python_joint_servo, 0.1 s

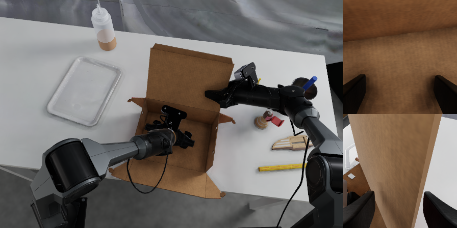R joints -5 112 -69 75 55 -86, 413 -93 164, 29 82 -50, 76 -51 -40, 53. L joints -52 112 -61 37 24 -69, 314 14 15, 47 -12 -87, -23 -97 1, 79. Camera -2 14 851, 42 2 -91, 14 -99 5
right.servo_j([-0.094, 1.952, -1.211, 1.305, 0.963, -1.506])
right.gripper.move(0.053)
left.servo_j([-0.910, 1.952, -1.061, 0.641, 0.426, -1.202])
left.gripper.move(0.079)

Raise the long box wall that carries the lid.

right.servo_j([-0.112, 1.931, -1.195, 1.291, 0.983, -1.506])
left.servo_j([-0.903, 1.931, -1.076, 0.581, 0.469, -1.147])
left.gripper.move(0.080)
